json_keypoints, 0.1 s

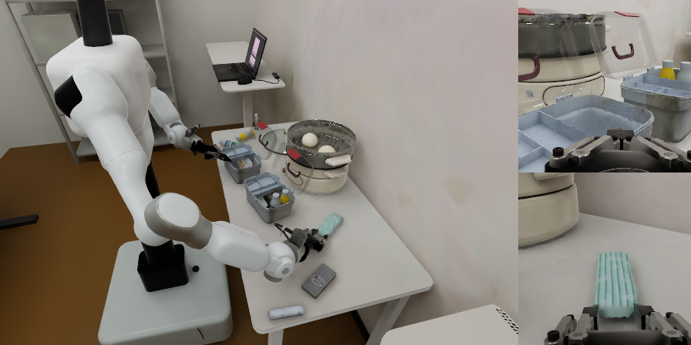R 641 -282 14, 71 57 -41, 62 -78 0, 37. L 354 147 98, 79 -58 -19, -59 -81 -1, 0. Camera 268 -931 822, 16 79 -59, 98 -20 0
{"right": {"points": [555.7, -349.8, 62.8, 623.5, -259.2, 13.6, 659.2, -304.2, 13.5]}, "left": {"points": [258.5, 216.5, 121.1, 347.8, 139.3, 97.7, 359.6, 155.4, 97.8]}}

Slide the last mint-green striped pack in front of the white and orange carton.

{"right": {"points": [555.6, -351.8, 67.8, 627.2, -264.3, 21.8, 655.2, -298.4, 21.8]}, "left": {"points": [258.6, 216.5, 121.1, 348.0, 139.3, 97.7, 359.7, 155.5, 97.8]}}
